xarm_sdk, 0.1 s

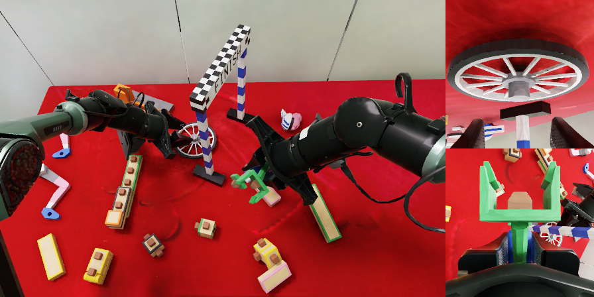R 266 -45 198, 14 56 -81, 65 57 51, 24. L 447 114 63, 28 -65 -70, 92 40 0, 43. Camera 13 -3 693, 52 3 -85, -1 -100 -4
right.set_servo_cartesian([266.1, -45.2, 197.9, 148.0, -16.4, 141.3])
right.set_gripper_position(203)
left.set_servo_cartesian([446.7, 113.8, 62.9, 180.0, 45.2, 113.4])
left.set_gripper_position(366)

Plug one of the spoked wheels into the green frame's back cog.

right.set_servo_cartesian([266.1, -45.1, 197.9, 148.1, -16.4, 141.4])
right.set_gripper_position(0)
left.set_servo_cartesian([452.7, 107.2, 47.8, 179.6, 45.4, 113.1])
left.set_gripper_position(354)
